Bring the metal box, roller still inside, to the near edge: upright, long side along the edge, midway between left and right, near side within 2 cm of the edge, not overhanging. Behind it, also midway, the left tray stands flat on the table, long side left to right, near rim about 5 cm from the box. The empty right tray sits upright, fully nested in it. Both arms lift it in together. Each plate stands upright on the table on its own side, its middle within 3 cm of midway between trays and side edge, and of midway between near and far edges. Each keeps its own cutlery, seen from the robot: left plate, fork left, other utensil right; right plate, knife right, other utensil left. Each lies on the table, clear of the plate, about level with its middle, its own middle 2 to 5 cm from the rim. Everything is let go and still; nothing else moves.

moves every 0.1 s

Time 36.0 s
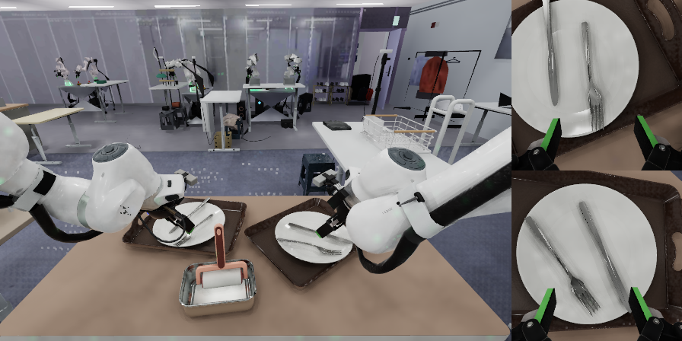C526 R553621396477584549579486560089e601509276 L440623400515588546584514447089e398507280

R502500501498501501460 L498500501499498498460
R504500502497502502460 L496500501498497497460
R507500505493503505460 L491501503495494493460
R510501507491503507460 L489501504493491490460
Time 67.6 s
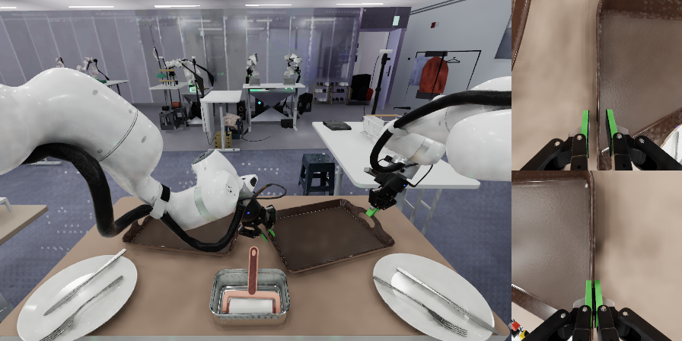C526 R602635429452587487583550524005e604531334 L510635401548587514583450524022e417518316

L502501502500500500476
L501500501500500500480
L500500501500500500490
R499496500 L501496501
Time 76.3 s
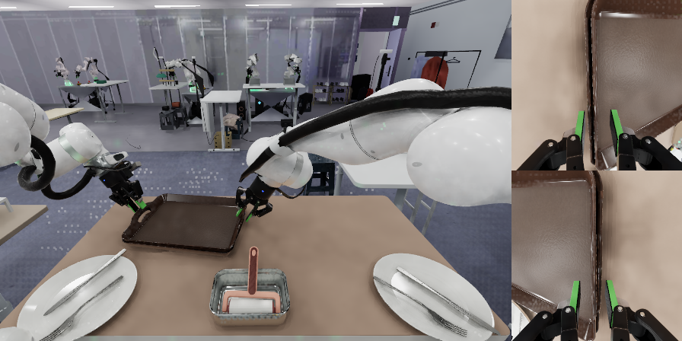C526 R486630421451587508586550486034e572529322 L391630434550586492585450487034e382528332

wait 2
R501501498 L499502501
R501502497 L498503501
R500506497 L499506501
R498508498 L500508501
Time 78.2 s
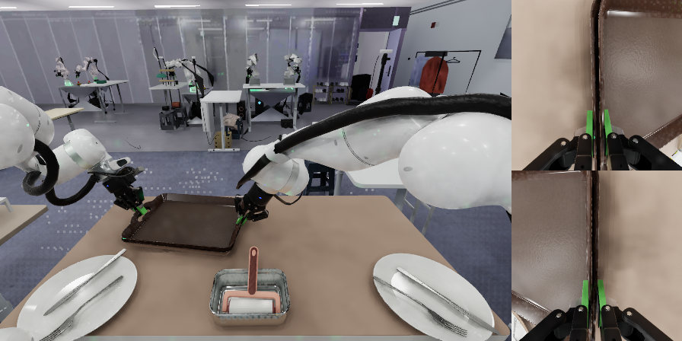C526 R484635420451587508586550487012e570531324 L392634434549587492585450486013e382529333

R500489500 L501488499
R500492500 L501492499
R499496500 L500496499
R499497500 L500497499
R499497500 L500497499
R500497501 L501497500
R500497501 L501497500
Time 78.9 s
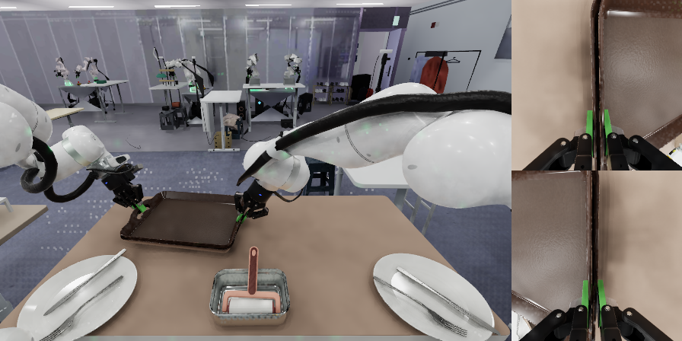C526 R484632420451587508586550487012e571530323 L392632434549587492585450486013e382528332

R500498500 L501498500
hold
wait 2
R505500500 L506500498
R511500499 L511500496500499500490
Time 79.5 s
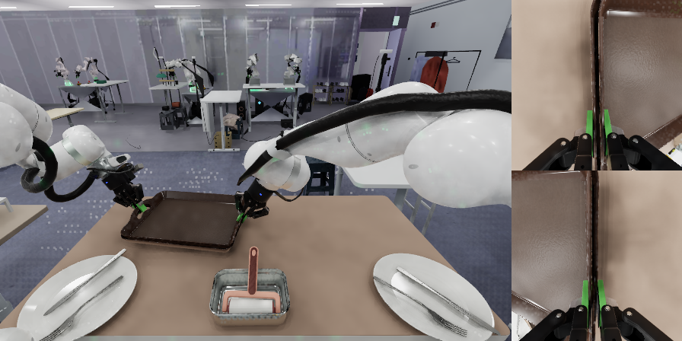C526 R485632419451587508586549487012e572529323 L393632434550586492585450486013e383527332

R523500497500498500490 L523500491500498500490
R532499496500497501490 L531500488500497500490
R522499496 L523500491
R520499496500498501490 L521500492501498500490
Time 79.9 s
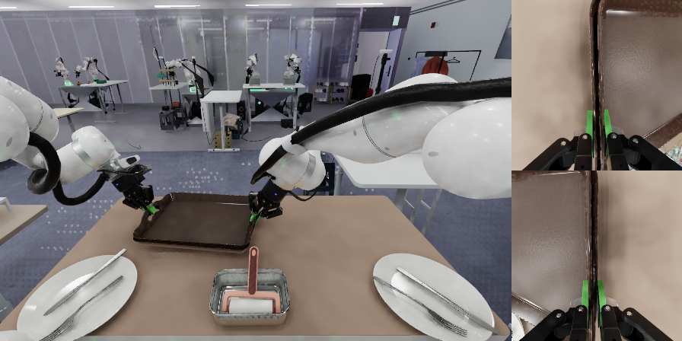C526 R496632419451587506586549489012e577526321 L404631430550586493586450489013e387523328

R522500496500498501490 L523501490501497500490
R533500495500497501490 L533501488501497500490
R535499495500497501490 L535500488500497501490
R530499494500497500490 L531501489500497501490
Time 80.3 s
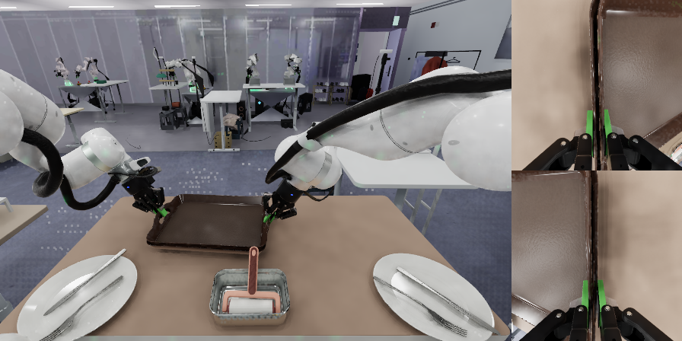C526 R509632417451587505587549492012e581523319 L416631425550586494586450492013e391520323

R528499494 L529502489500497500490
R530499494500497501490 L531501489501497500490
R531499495500497501490 L532500489501497500490
R531500495500497501490 L531500488501497501490
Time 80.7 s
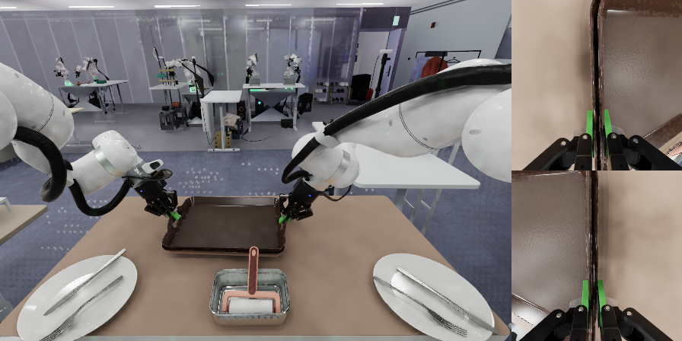C526 R523632416451587503587549495012e586520316 L430632420550586496586450495013e395517319

R530500495500497501490 L531501489501497500490
R528500495500497501490 L528502490501497500490
R524500495 L525502491
R514499496 L515501495
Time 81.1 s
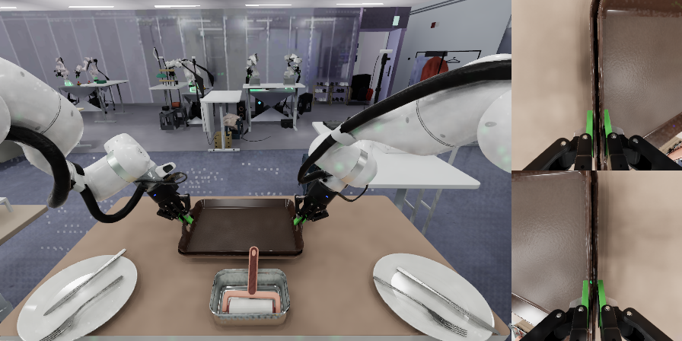C526 R534633414450587502587550498012e590519315 L441632416550586498586450497013e399515316

R510500497500499500490 L511501497500498501490
R510502498500498500490 L511503497
R512503498 L513504496
R510501498 L511503497
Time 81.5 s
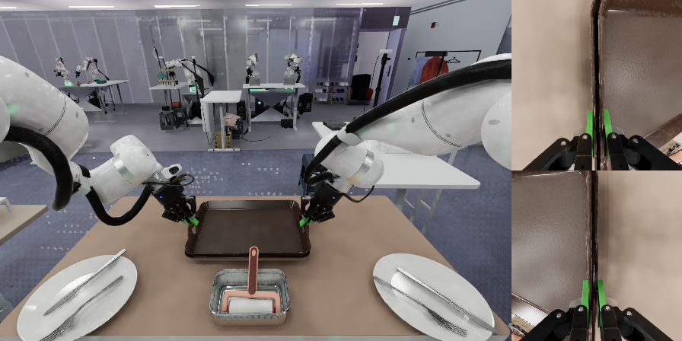C526 R539634414451587501587549499012e591518314 L446633414550587498587450499013e400515315

R505500498 L506501498
R504501498 L505503498501499500490
R504503498499499501490 L505505498
R504505499 L505506499
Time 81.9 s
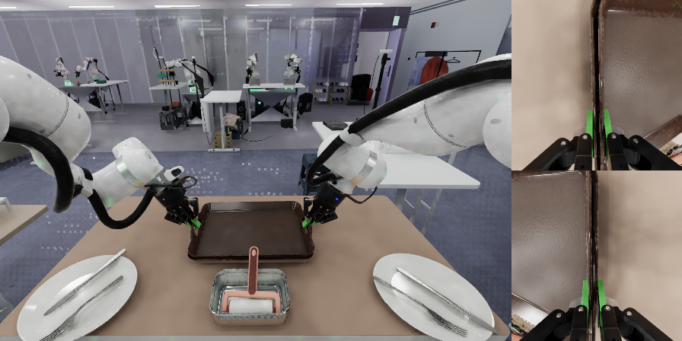C526 R541635413451587500587549499012e591518314 L448634413550586499586450500013e401515315

R502503500 L503503501
R501502500 L502503502
R501502500 L502503501
R500502500500499501514 L502503501501499500514
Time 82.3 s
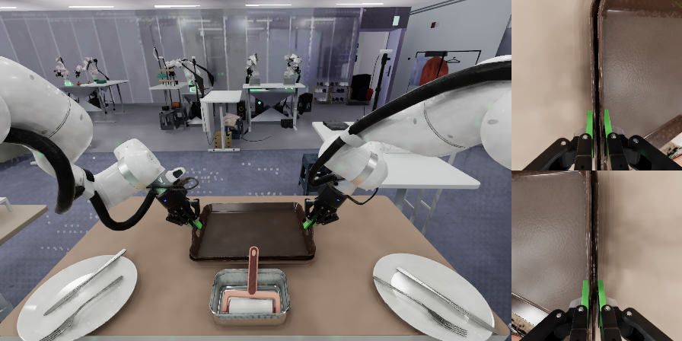C526 R542636413451587500587549500012e592518315 L449635413550586499586450500013e401515315

R499501500500499501512 L501502501501499500511
R499500500500500501512 L500501501500499500511
hold
R500503499 L498502501
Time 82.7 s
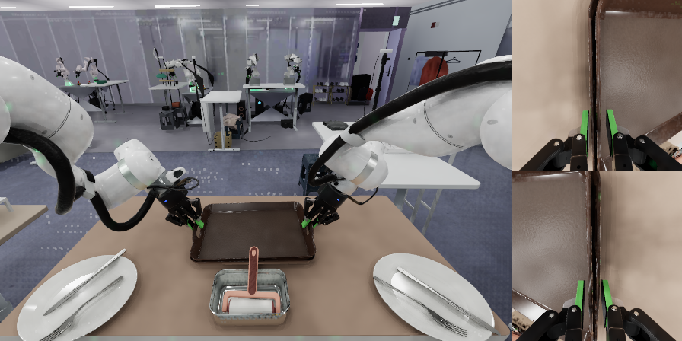C526 R542635413450587500587550500024e592518315 L449635413551586500586449500024e401515315

R500502499 L498502501
L499502501
hold
hold
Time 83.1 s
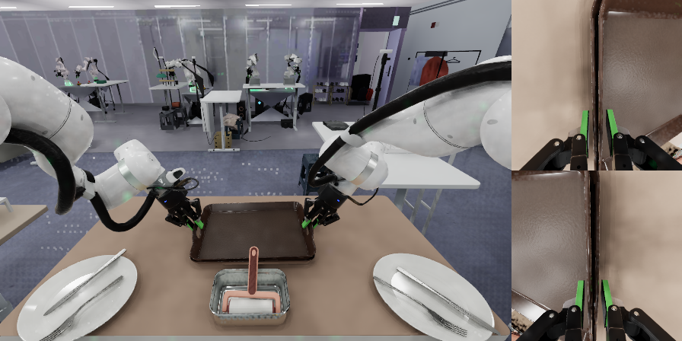C526 R542636413450587500587550500024e592518315 L449636413550586500586450500024e401515315

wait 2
R503496500 L497495500
R505491500 L494490500
R513481497 L486481497
R520475494 L481476494
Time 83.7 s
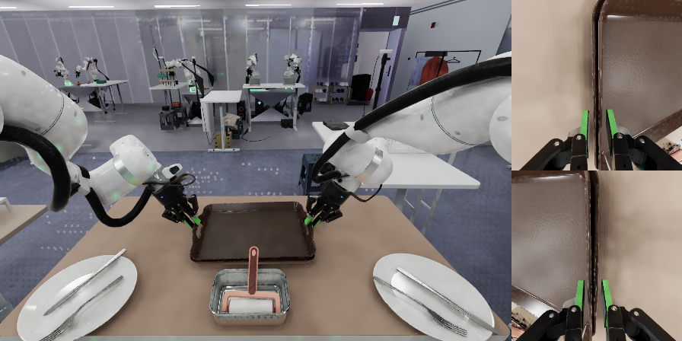C526 R545631413450586500586550500024e593517312 L445631413550586500586450500024e400514312

R527481486500501501500 L475481486500498498500
R529490480500502502500 L473490479501497497500
R524497480500502503500 L476497479501497497500
R523496482501503503500 L478496479501497497500
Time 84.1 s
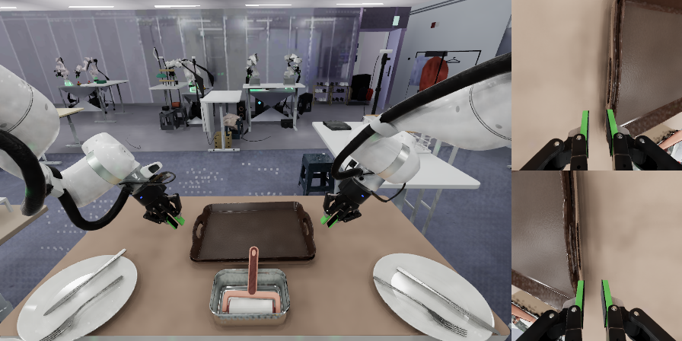C526 R556626407447585502585553497024e598513304 L435627406553585503585447504024e400510302

R524497479501503503500 L478496479501497496500
R529498475501503503500 L473498475501497496500
R518498484 L483498483501498498500
R517498485500501502500 L485497485501498498500
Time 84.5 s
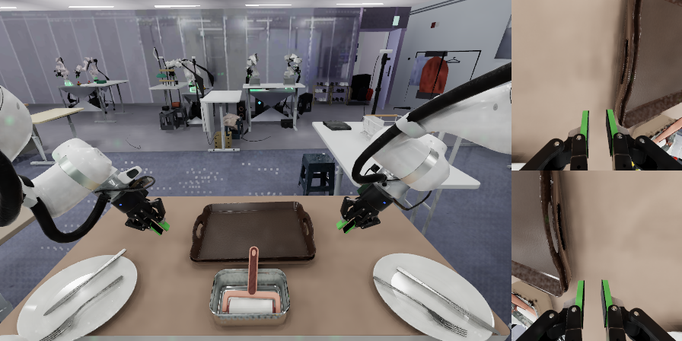C526 R566626399444583505583556495024e602511295 L426626399555583506583444507024e400508294

R520499482500502503500 L481498482501497497500
R530498476501503504500 L471499474501496496500
R519497483501502503500 L482497482501498497500
R515498485500501502500 L486497485501498497500
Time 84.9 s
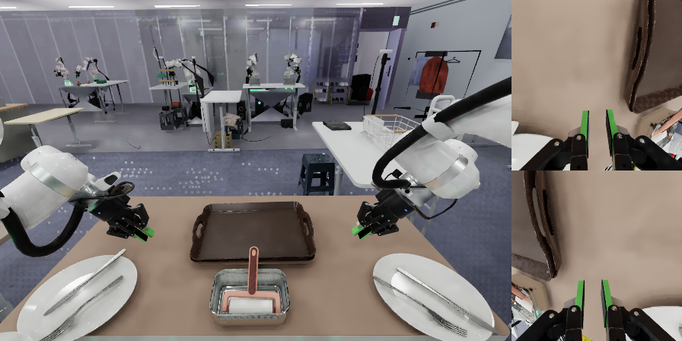C526 R575625392441580508580559493024e605509288 L417625391558581509580441510024e400507287

R519499483500502503500 L481498483500497496500
R530498476500503504500 L471498474501496496500
R519496482500501503500 L483497482501498497500
R516498484500501502500 L487498485501498498500
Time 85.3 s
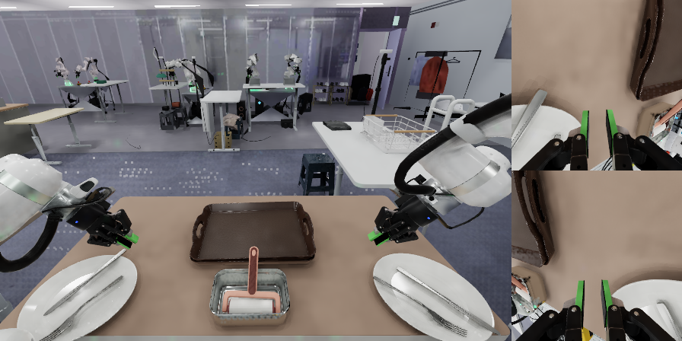C526 R585625385438578510577563490024e607509282 L409625384561578513577438513024e400507282

R520500483500502502500 L481499482501497497500
R530499475501503503500 L471498475501496496500
R519497482 L482497481501498497500
R516498485500501502500 L485497486501499498500
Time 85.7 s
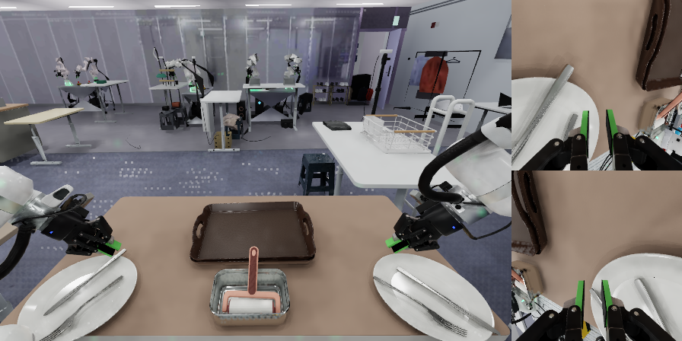C526 R594625378436576513575565488024e609509275 L400625376563576516574435516024e400507277

R520499483500502503500 L481498482501498497500
R530498475500503504500 L472498474501496496500
R519496482 L483497482501498497500
R516498485500501502500 L486498486501499498500
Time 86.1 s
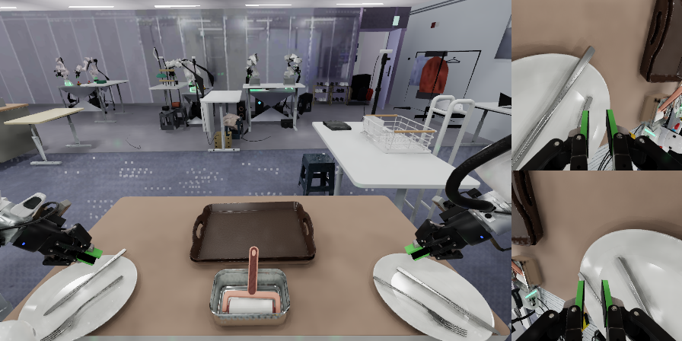C526 R603624371434573516572568486024e610510270 L391624369565573520571432518024e400507274

R520500483500502503500 L481498483501497497500
R530499475500503504500 L472498475501496496500
R518497483 L484497482501498497500
R515498485500500502500 L486497486501499498500
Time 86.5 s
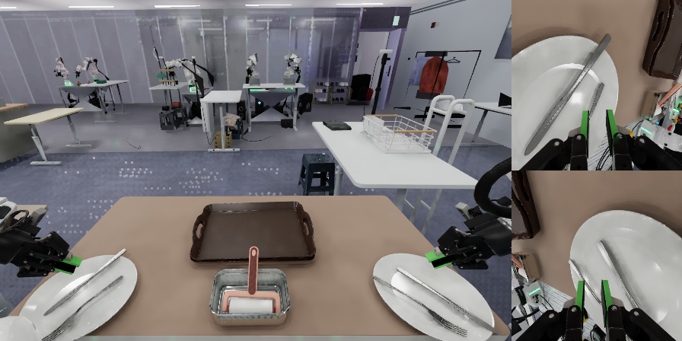C526 R613624364431570519569571484024e611510267 L382624361567571523568429521024e400508272

R520500482500501502500 L480498483501497497500
R531498475501503504500 L472498475501496496500
R519497484501502503500 L483498484501498497500
R515500486500501502500 L486500487501499497500
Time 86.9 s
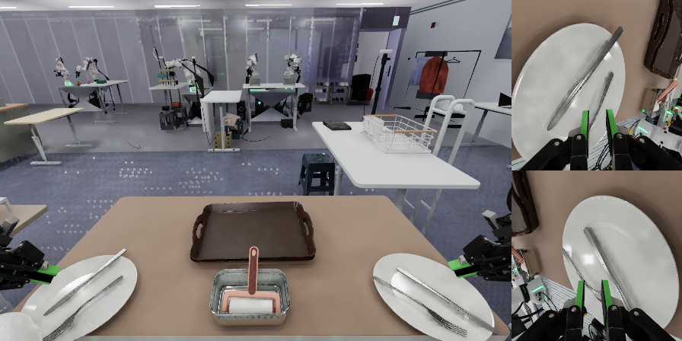C526 R622623358429567522565574483024e612510265 L374623354568568527564427523024e399508272

R520503483499501502500 L480502483501498497500
R530503476500502504500 L472503476501496496500
R519500484500501503500 L483500485501498497500
R513503488500501502500 L488502490501499498500
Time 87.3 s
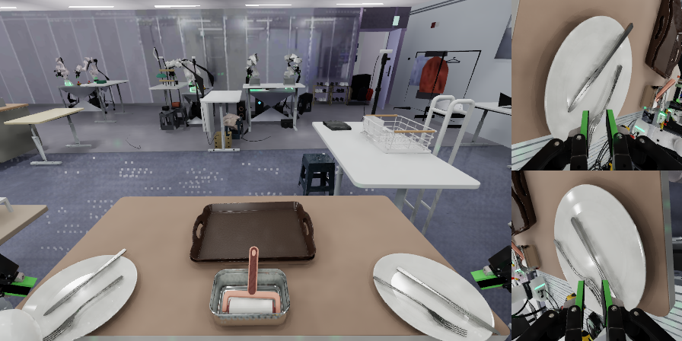C526 R631624351428565524562576481024e613510267 L365625347569565530560424526024e395507274

R513506489 L487505489501499498500
R518507485500502502500 L484506486501498498500
R514503488 L488503489501499498500
R509502492500500502500 L492501493501499498500
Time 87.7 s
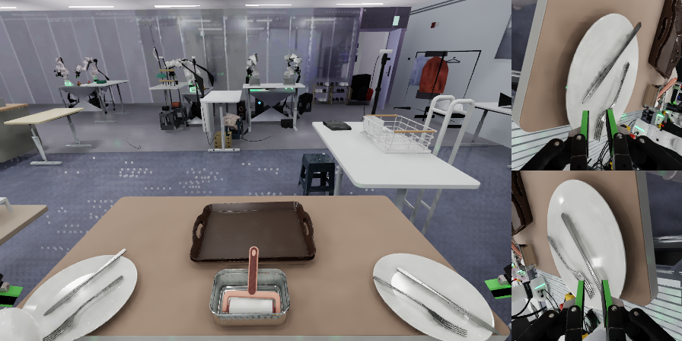C526 R637627346427564526560577480024e614510270 L360627342570564532558423527024e392507277

R507502493 L494501494
R506502494 L495502494
R505501496500501501500 L496501496
R505501495 L496500496501499499500
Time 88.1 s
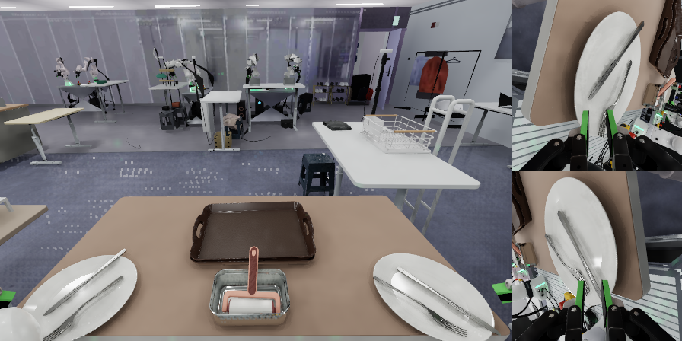C526 R639628344427563526559578479024e615510272 L357628340570563533557422527024e390508278

R506502494 L495500495
R506501495 L495501496
R504501496500500501500 L497501497
R501500497
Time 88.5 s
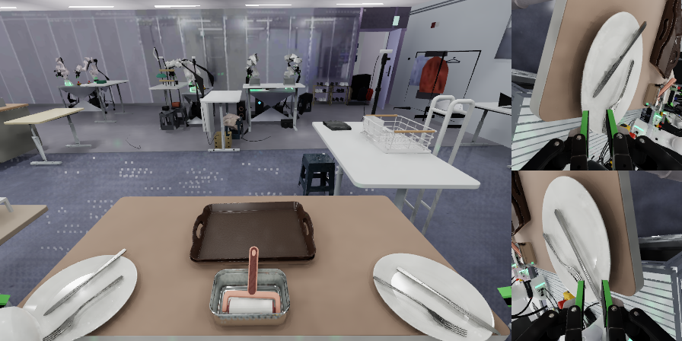C526 R642628343427562527559578479024e616510273 L355629338570563534556422528024e388508279

hold
L501498500
L501498500
hold
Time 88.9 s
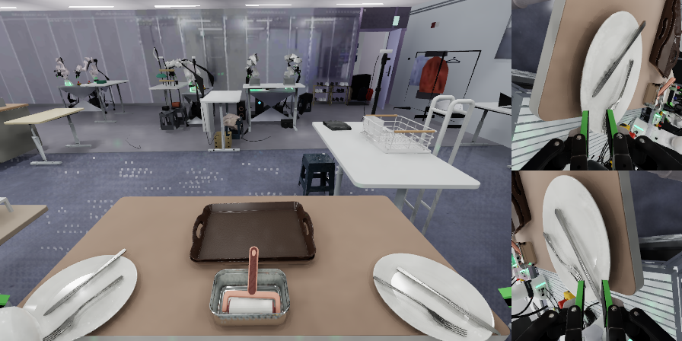C526 R641628342426562527558579479024e616510274 L355628338571562534556422527024e388508279

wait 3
R499503501 L502504501
R497507502 L503507502
R494516505 L506516505
R492522507 L508522508
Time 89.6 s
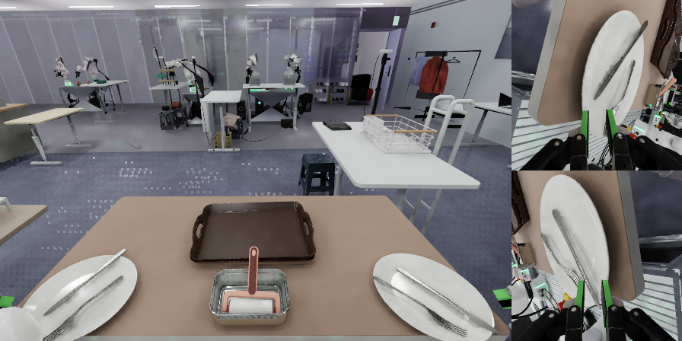C526 R639632343426562527558579479024e617510276 L357632339571562534556421527024e387508281

R490522508 L511523509
R490518507 L511519508
R490512506 L511513507
R489510505 L511511506
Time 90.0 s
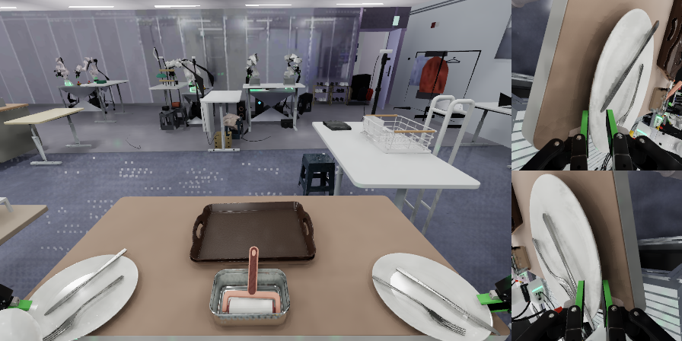C526 R635639346426562527558579479024e618510282 L362639342571562534556421527024e385508284

R492507504 L508508505
R493506503 L506506504
R496504502 L504504502
R497504501 L503504502
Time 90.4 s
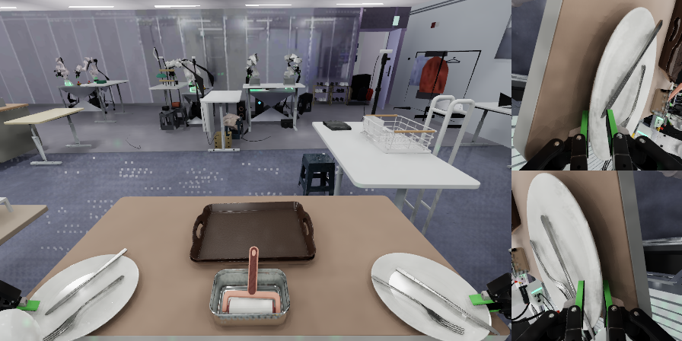C526 R633640347426562527558579479024e618511283 L364640343571562534556421527024e385508285

R499502501500500500488 L501502502500500499488
R500501500500500500488 L500502501500500499488
R500499501500500500479 L500499501500500500479
R500497501500500500487 L500496501500500500488
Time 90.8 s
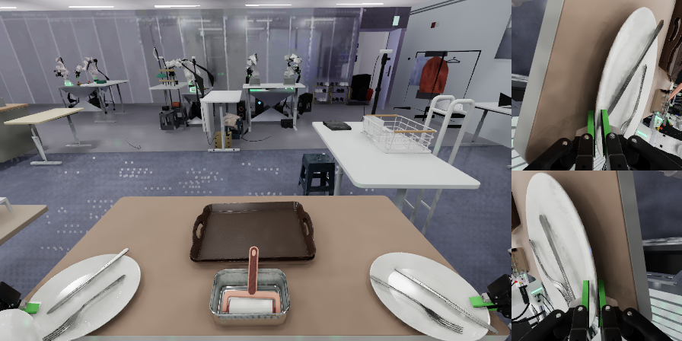C526 R632640347426562527558579479012e618511284 L364640343571561534555421527011e384508286

R500496501501500502488 L500495501501500498489
R500497500501500504488 L500498500501500496489
R501496500503500508490 L499497500503500492490
R502495500504500511490 L499496501505500489491
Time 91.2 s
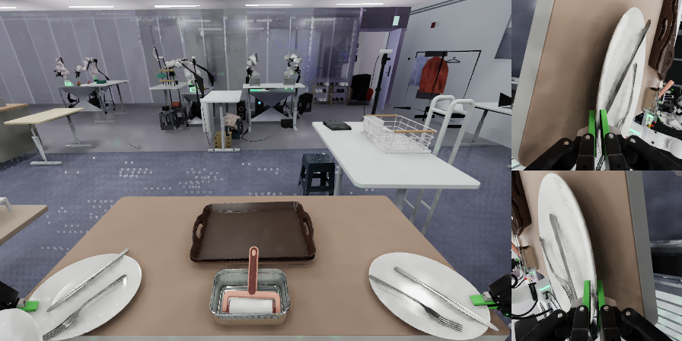C526 R632638347421554529551584481009e619511288 L365638343576554537548416524008e381509288

R502492501505500513490 L498493501506500488491
R502492501505500512491 L498492501506500489493
R502493501504500509493 L498492501504500491494
R500492501503500507493 L500492501503500493494
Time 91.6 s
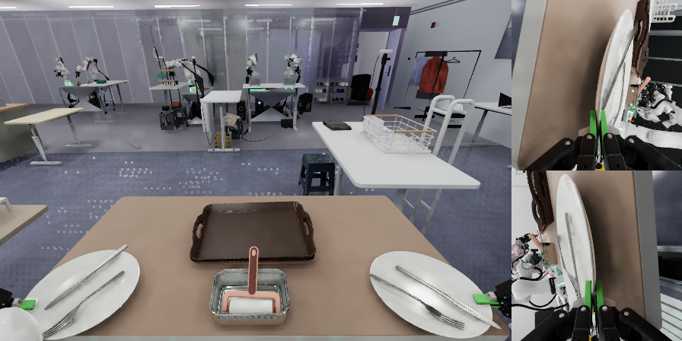C526 R632636347414540531538591486007e623515300 L364636343582540540536409518006e374512295

R500493501501500503493 L500495502502500497494
R500496501 L501496502
R499497501 L501497501
R498496500 L501497500
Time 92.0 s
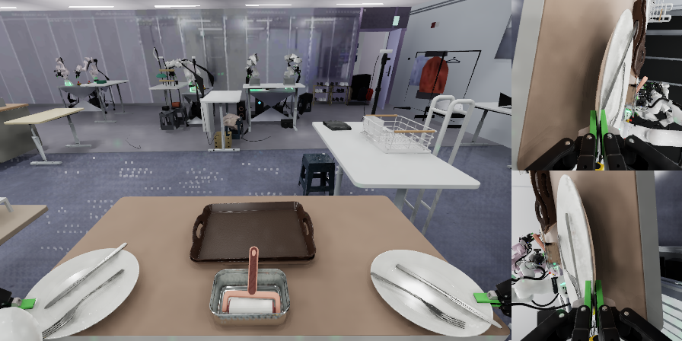C526 R632636347414539532537592486007e623515301 L364636343583539540535408517006e373513296

R499496500 L500497501
R500497500 L501497501
L501497501
hold
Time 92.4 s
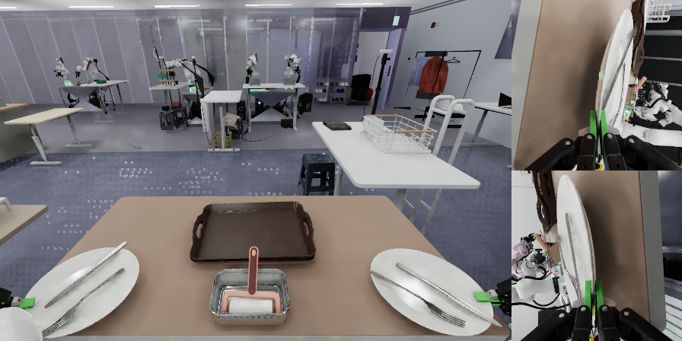C526 R632635347414539532536592487007e623515300 L365635343583539541535408517006e373512296

hold
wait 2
R499500506 L500500506
R497500511 L501500511
R495501524 L503501525
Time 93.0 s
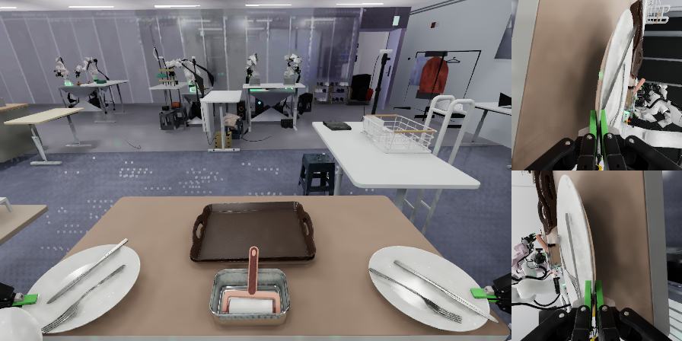C526 R631634350413538532536592487007e623515301 L365635347583538541534408516006e373513296

R494502533 L504502533
R496503525 L502503525
R496503523 L502503523499501501494
R497502527 L501501527
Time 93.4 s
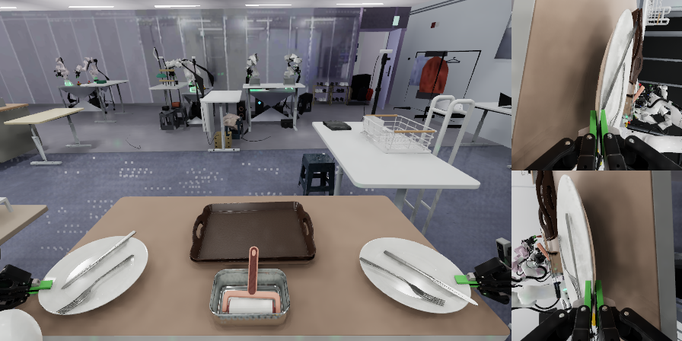C526 R629635361413538532536592487007e622516306 L366635358583539540535408517006e373514301

R495501536 L504501537
R493504536499499498493 L505503537
R494503534 L503504534
R496501534 L502502534499499501494
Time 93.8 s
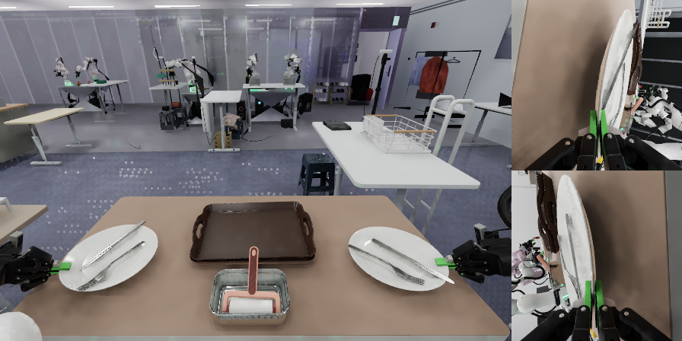C526 R626635376414540531538592487007e620518311 L367635373583539540535408517006e373515306

R495502534 L503503535
R495504532500501499493 L503503533499500502494
R495503529 L503503528
R498502517499501498493 L501503517
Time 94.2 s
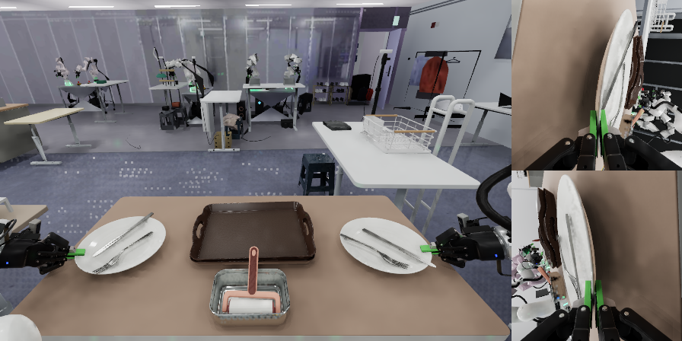C526 R624635387414541531539591486007e619521316 L369635385582541539537409518006e373517311

R499505512499500497493 L501505512499500503494
R499506513499500496493 L500506513498500504494
R497506515498500496493 L502505516498500505494
R497506513498501496493 L503504513499500503494
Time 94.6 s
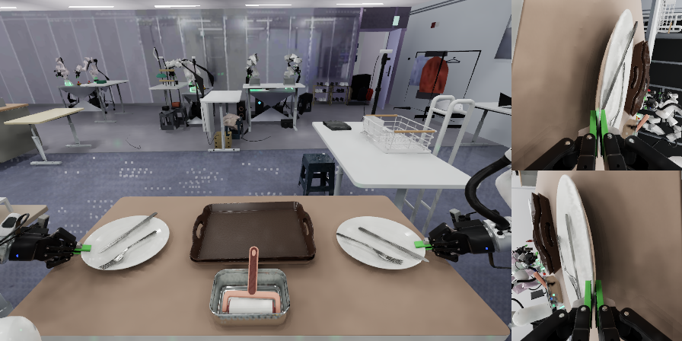C526 R623636392416545530543589485007e618521318 L369637390580546538541411520006e374517312

R500506507499501497493 L500504506
R501508505499501496493 L500505505498499503494
R500509505498501495493 L500507506497499505494
R500511506498500493493 L500510507497500507494
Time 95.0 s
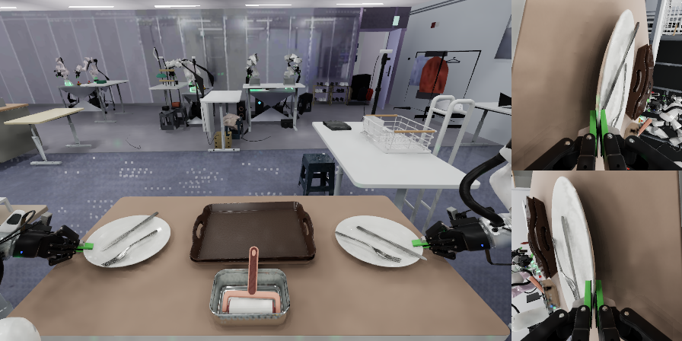C526 R622637394418548530545588484007e617521318 L369637392579548538543412521006e375517312

R500512504498500493493 L500511504497500507494
R501513502497500494493 L499512501497500506493
R501512501497501494492 L499511501497500506493
R501510501498501495514 L499511501498500505514
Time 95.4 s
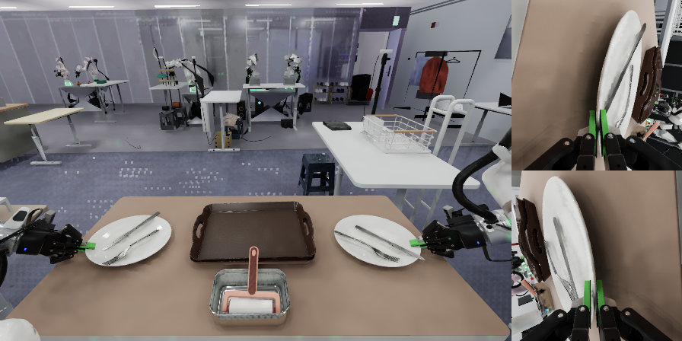C526 R622638396421554529551584482009e616520317 L369638394576554537548416523008e377516312

R501509500499500497509 L499509500498500503511
R502508499499500498509 L499508499499500502510
R501505500 L500505499
R501503501 L499504500
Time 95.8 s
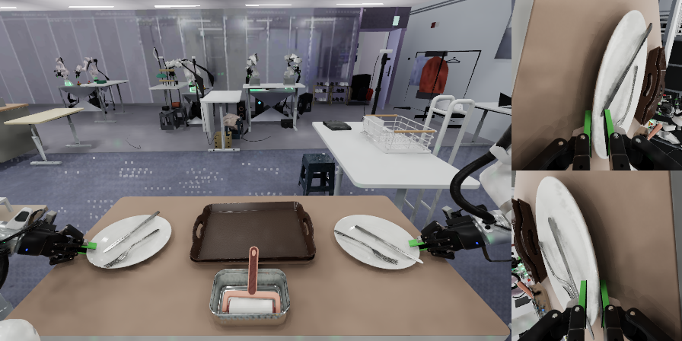C526 R622640396422555528552583481018e615520317 L369640393575555536549417524018e377517312

R501503500 L499504500
R500502500 L499503500
L500502500
L500502500
